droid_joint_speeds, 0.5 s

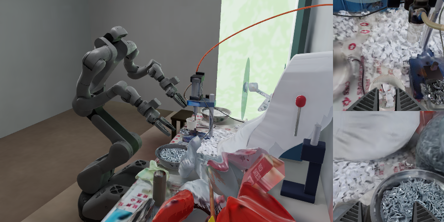R joints -83 3 -10 -156 -4 -70 -7, 447 -193 155, 80 -2 -60, -2 -100 0, 69. L joints 84 40 -16 -157 -87 59 55, 407 216 181, 72 -9 -69, -11 -99 1, 23. Camera 989 -1727 877, -33 88 -34, 94 35 0

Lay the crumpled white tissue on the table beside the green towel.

[0.42, 0.75, -0.37, 1.20, 0.13, 0.67, -1.30, 0.70, 0.00, 0.00, 0.00, 0.00, 0.00, 0.00, 0.00, 0.81]
